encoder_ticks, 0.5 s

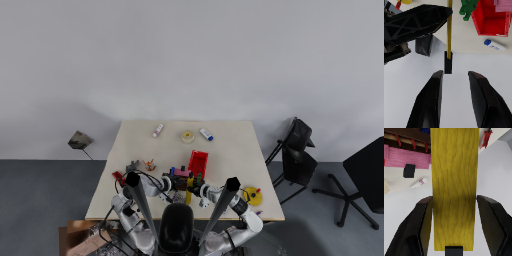R joints -88 -84 43 -24 -30 -48 29, 256 -32 250, 41 70 -58, -61 68 40, 39. L joints -114 69 -47 -7 5 -54 -65, 255 18 321, 50 -60 -62, 57 77 -29, 26. Camera -49 -47 1061, 65 3 -76, 6 -100 1
1049,1096,2539,1775,1712,1502,2374,39,753,2832,1513,1965,2100,1437,1313,26

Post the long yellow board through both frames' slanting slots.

1024,1137,2540,1731,1703,1521,2408,0,753,2832,1513,1965,2100,1437,1313,26
